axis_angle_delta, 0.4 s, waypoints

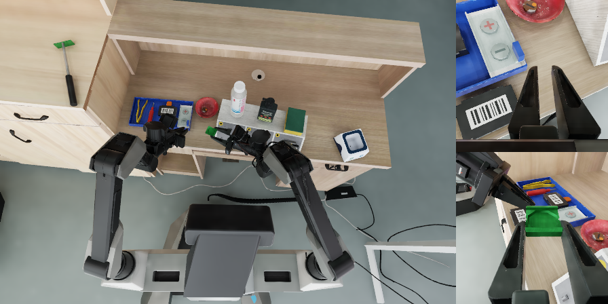R 435 25 141, 40 92 -3, 92 -40 1, 30. L 472 149 88, 70 -48 -53, -48 -86 15, 13. Camera 54 -10 1018, 33 -1 -94, 0 -100 1

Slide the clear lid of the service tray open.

right rotation: -0.32 0.94 0.13 0.2; gripper: 0.0
left position: 0.8 -0.1 -1.2; rotation: 0.07 0.21 0.97 10.4; gripper: 0.9
